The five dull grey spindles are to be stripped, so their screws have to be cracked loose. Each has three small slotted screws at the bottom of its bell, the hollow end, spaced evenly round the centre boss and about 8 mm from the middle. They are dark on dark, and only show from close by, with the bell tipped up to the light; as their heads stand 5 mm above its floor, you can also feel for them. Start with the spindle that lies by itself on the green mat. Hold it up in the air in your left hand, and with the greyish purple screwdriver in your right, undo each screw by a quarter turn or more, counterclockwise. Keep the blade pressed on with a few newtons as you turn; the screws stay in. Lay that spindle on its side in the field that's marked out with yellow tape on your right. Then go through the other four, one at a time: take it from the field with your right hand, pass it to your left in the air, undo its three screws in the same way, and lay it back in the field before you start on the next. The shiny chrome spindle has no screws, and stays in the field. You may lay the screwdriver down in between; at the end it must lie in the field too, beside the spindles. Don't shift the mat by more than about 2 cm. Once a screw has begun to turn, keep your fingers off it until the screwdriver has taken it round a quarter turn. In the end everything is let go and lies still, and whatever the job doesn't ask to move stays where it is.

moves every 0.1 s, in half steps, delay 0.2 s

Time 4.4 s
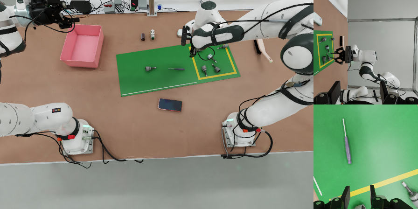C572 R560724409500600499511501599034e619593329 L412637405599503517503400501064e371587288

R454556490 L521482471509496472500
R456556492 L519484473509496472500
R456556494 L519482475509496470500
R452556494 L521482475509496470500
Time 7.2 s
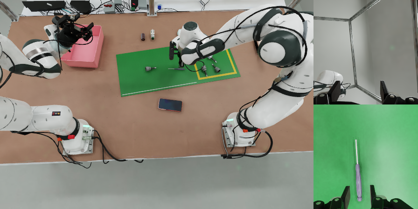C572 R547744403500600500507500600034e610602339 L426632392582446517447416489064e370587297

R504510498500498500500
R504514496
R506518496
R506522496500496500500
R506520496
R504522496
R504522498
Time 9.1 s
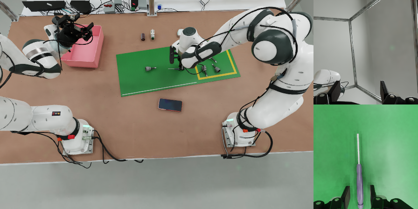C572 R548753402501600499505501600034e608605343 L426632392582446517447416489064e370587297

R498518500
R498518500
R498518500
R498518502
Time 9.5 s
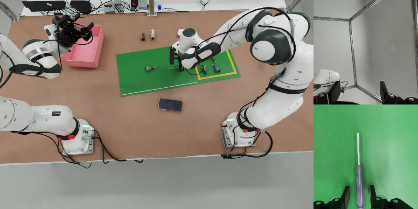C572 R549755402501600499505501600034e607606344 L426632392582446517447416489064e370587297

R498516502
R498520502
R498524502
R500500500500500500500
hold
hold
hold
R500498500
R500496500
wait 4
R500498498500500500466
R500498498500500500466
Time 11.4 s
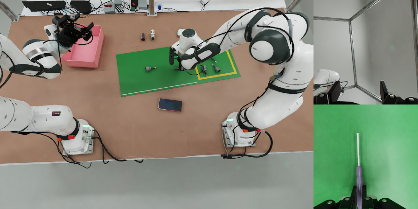C572 R548755402502600499505501600011e607607344 L426632392582446517447416489064e370587297

R500498498500500500490
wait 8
R498456502500492502490
R496412506502484504490
R492410512502470504490
R491424516500460504490
R491456516498454504490
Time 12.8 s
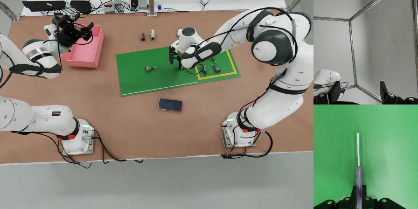C572 R547750402502600500500500600011e608605343 L426632392582446517447416489064e370587297

R489484518496450504490
R485502521496448504490
R479508527496448502490
R477512531498448502490
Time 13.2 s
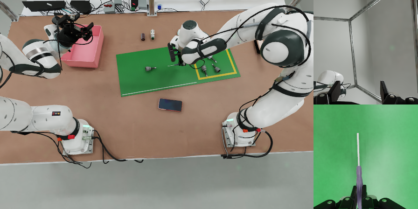C572 R546741404501600501478499598011e611601339 L426632392582446517447416489064e370587297

R475518535498448502490
R475524535498448502490
R477528535496448502490
R479542533496464502490
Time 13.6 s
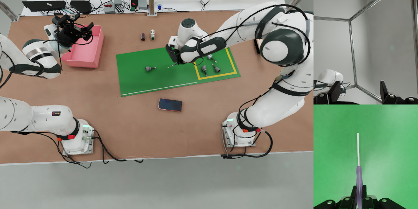C572 R544740406501600501454500589011e611602341 L426632392582446517447416489064e370587297

R479552531498478502490
R483550525498488502490
R485550521498492504490
R485548519500494504490
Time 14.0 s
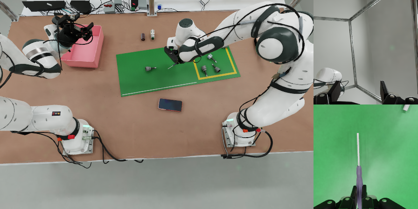C572 R542743408502600500440501580011e610605344 L426632392582446517447416489064e370587297

R487544519500494504490
R489538520500496504490
R489536522
R491534522
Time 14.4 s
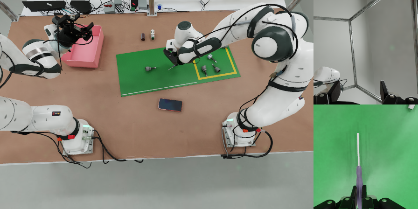C572 R542748408502600499439502579011e609608347 L426632392582446517447416489064e370587297

R491530522
R491532520
R491534520
R491532520
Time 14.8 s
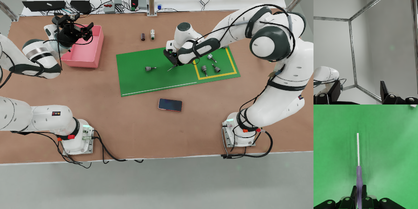C572 R542751408502600499439502579011e609609349 L426632392582446517447416489064e370587297

R489528520
R489522520
R489520520
R489518518
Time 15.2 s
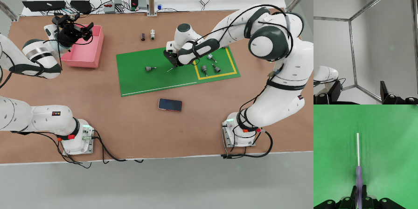C572 R542752408502600498439502579011e608610350 L426632392582446517447416489064e370587297

R491518518
R491518516
R494514512
R496508506
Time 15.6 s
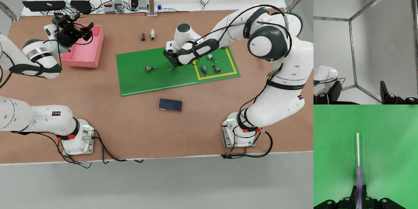C572 R541753410501600499439501579011e608611350 L426632392582446517447416489064e370587297

hold
R500496500
R502496498
R502496496
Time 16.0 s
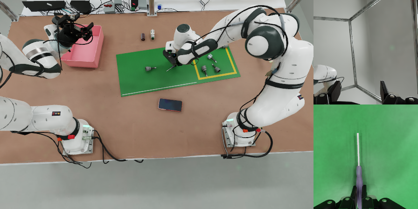C572 R540755411500600499439500579011e608613352 L426632392582446517447416489064e370587297

R502496496
R502496496
R502496496
R502496498
R504496498
R504496498
R504496498
R504496498
R504496498
R504496498
R504496496
R504498496
R504500494
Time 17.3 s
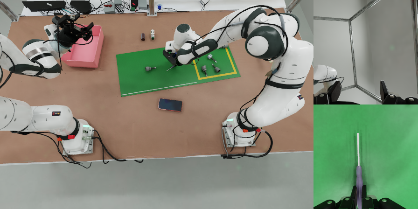C572 R540755411500600500438500579011e608613352 L426632392582446517447416489064e370587297

R504500494
R502500496
hold
hold
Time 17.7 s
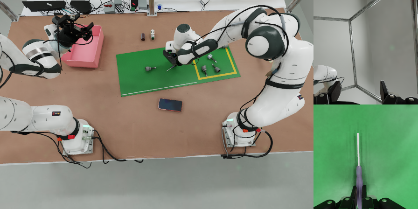C572 R540755411500600500438500579011e608612352 L426632392582446517447416489064e370587297

hold
R500500500500500500524
R500500500500500500524
R500500500500500500524
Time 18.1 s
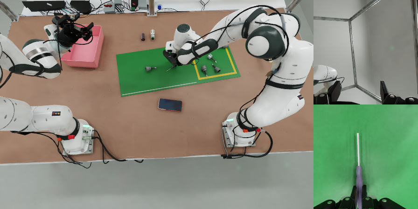C572 R540755411500600500438500579011e608612351 L426632392582446517447416489064e370587297

R500500500500500500512
hold
hold
hold
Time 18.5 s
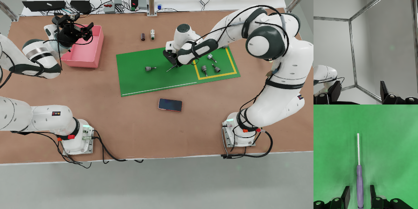C572 R540755411500600500438500579034e608612351 L426632392582446517447416489064e370587297

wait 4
R500464500
R500426500
R500392498
R498370496
R500402492498546502500
R502442492498592504500
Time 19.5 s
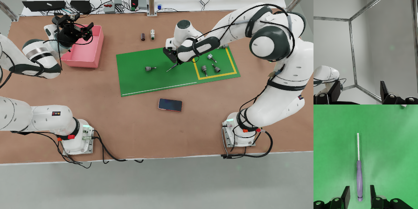C572 R540746412501600500438500578034e609608348 L426632392582446517447416489064e370587297

R502484492500630504500
R498508494498646502500
R494514496498654502500
R490510500500656502500
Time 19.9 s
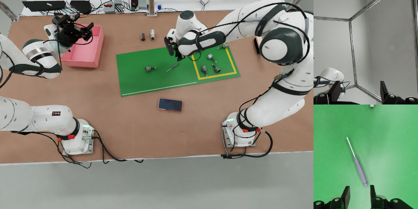C572 R541734411501600500477500597034e611602341 L426632392582446517447416489064e370587297

R478504499500626502526
R466500499502596502526
R454496500502572504525
R448496502502564504511
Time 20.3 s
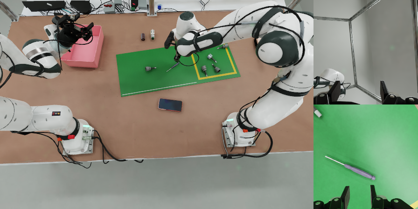C572 R542736410502600499547500588042e609602340 L426632392582446517447416489064e370587297

R446496506502560504500
R446498508500560502500
R446502508500558502500
R446506508498558502500
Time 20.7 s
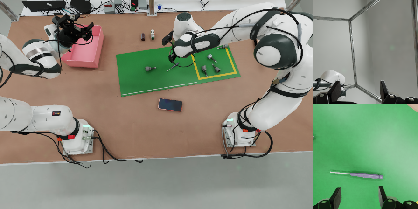C572 R537735408501600500573499569060e606603338 L426632392582446517447416489064e370587297

R444510508498558502500
R444512508498558502500
R442514508498558500500
R442514510498558500500
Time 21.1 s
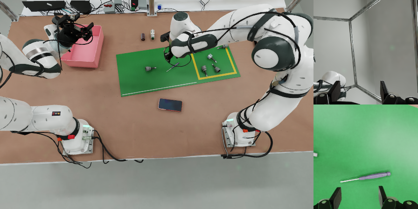C572 R531733407500600501589500546060e604603337 L426632392582446517447416489064e370587297

R440514509498558500500
R442514510498558502500
R442516510498560502500
R444516510498560500500
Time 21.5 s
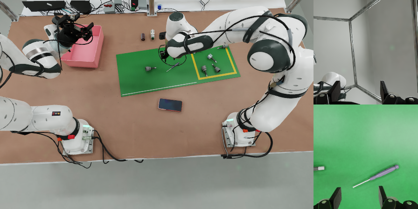C572 R526732406500600501598500520060e601604336 L426632392582446517447416489064e370587297

R444516510498558500500
R442514510498558500500
R440514509498558500500
R442516510498558500500
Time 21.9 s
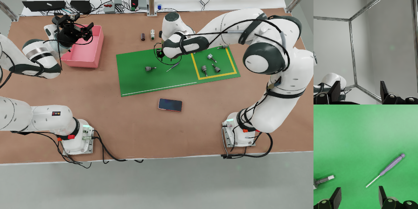C572 R520732406500600501600500492060e598606336 L426632392582446517447416489064e370587297

R442516510498558500500
R442516508498558500500
R442516508498558500500
R442516508500558500500
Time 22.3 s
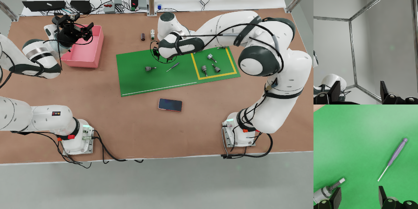C572 R514731405500600500594500465060e594608335 L426632392582446517447416489064e370587297

R442518510500558500500
R444518510500558500500
R444520508498558500500
R444520508498558500500
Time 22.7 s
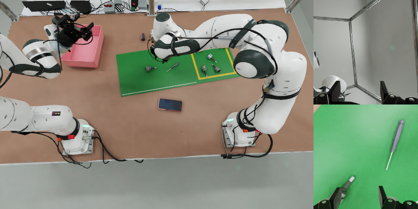C572 R508731404500600500580500440060e591610334 L426632392582446517447416489064e370587297

R434520507500556496500
R424522507502556494500
R414524504504552490500
R412528506506546488500
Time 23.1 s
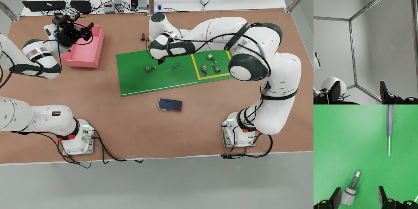C572 R503730403501600500561500421060e587613333 L426632392582446517447416489064e370587297

R418532509506540488500
R437532515506528492500
R447532518504524492500
R457528518504520492500
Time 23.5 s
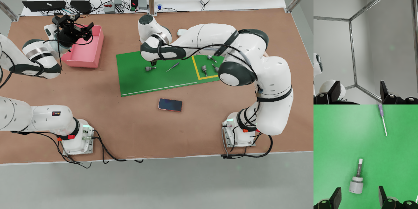C572 R493731401505600501542499409060e580620332 L426632392582446517447416489064e370587297

R461524516504520494500
R461522514504518494500
R461524512506518494500
R464526510504516494500
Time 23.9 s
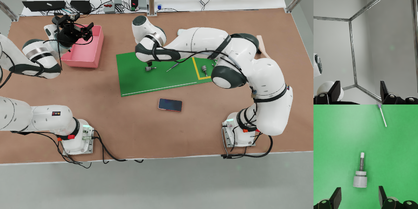C572 R489732401508600501534498406060e576626333 L426632392582446517447416489064e370587297

R464526510506516494500
R468526511504514494500
R473526513504510496500
R479526513504508496500
